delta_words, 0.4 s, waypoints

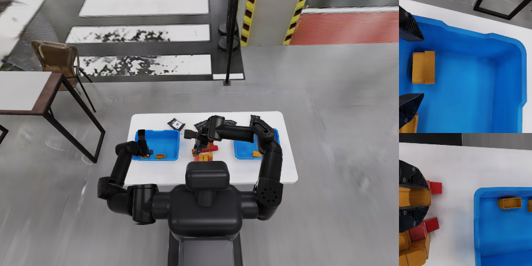R -52 1268 632, -34 94 0, 3 1 100, 25. L -412 1361 661, -21 92 32, 98 17 14, 76. Camera 1437, -2 86 52, 100 2 0

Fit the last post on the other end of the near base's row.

R left 7 down 14 away 1 tipaway 1 close 25 L right 0 open 1
